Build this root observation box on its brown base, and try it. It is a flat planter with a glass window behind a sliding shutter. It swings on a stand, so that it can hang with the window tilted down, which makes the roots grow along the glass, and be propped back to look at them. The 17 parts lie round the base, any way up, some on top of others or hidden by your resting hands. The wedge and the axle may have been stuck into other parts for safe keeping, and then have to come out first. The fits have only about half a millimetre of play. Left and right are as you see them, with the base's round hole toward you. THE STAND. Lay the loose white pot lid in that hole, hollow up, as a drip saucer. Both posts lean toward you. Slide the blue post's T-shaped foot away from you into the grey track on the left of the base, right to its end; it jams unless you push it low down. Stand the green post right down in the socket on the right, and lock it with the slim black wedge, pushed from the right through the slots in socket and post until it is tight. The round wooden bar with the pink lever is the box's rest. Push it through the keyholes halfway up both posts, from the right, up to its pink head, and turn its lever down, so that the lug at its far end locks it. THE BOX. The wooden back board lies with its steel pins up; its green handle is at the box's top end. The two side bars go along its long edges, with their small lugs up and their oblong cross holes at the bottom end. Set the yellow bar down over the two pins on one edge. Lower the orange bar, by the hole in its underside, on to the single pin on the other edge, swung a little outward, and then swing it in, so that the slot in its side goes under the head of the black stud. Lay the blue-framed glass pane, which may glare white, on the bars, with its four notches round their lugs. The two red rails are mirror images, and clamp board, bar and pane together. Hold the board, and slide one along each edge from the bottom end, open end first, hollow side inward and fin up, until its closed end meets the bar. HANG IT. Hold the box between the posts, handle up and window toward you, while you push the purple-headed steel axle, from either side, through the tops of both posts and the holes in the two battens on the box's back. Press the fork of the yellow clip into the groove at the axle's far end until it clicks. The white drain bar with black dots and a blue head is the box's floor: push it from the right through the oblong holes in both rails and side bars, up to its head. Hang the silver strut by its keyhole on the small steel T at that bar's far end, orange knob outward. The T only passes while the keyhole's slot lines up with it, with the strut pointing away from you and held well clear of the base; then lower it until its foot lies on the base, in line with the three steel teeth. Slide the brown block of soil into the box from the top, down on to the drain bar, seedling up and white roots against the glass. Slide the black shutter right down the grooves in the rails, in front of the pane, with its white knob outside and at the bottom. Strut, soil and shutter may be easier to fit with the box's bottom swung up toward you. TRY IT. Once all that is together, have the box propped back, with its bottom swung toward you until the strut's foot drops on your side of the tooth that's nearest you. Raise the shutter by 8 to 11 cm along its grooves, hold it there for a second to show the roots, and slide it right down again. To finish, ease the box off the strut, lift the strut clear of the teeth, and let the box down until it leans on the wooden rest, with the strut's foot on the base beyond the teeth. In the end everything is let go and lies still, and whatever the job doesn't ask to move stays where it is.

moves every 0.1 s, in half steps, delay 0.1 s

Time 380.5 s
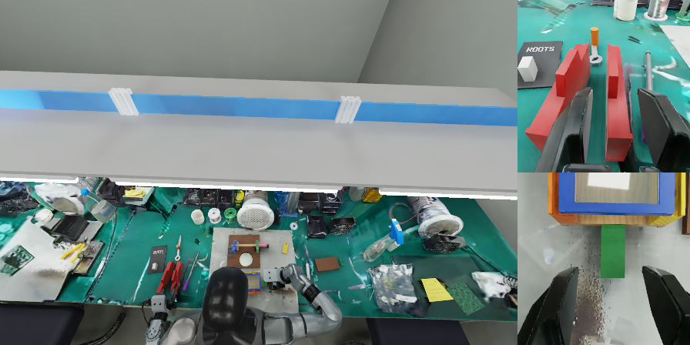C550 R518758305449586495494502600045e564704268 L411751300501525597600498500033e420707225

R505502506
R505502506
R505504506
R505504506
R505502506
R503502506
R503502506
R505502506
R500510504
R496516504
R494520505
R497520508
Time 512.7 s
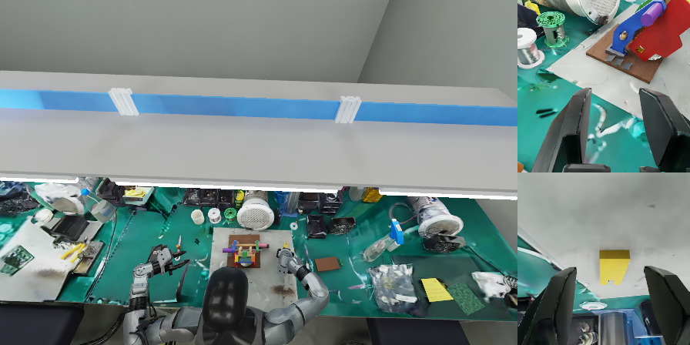C550 R540765342514586548404499528047e557705285 L428731323579536549553498415035e406713256

R498506504
R498506504
R499506506
R499506506
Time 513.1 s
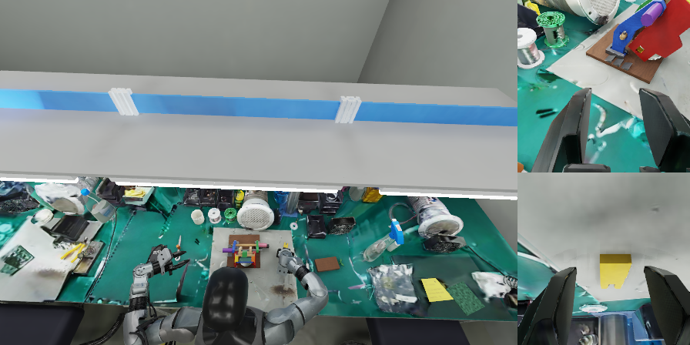C550 R540766342514586548404499528047e557706285 L428731323579536549553498415035e406713256

R499506506
R499508506
R496504504
R498502502
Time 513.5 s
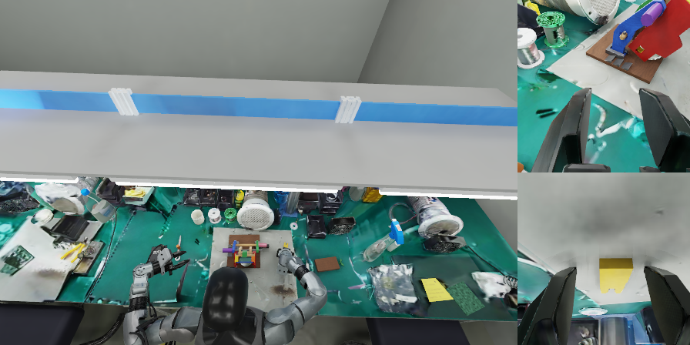C550 R540768343514586548404499528047e556707286 L428731323579536549553498415035e406713256

hold
hold
hold
R498500500500498498460
R498500500500498498460
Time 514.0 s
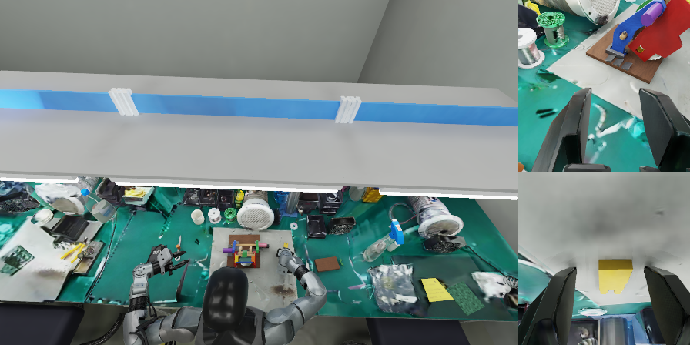C550 R540768343514586548404499528041e556707286 L428731323579536549553498415035e406713256

R498500500500498500466
R496500500500500500479
R496500500500500500479
R498498500500500500479
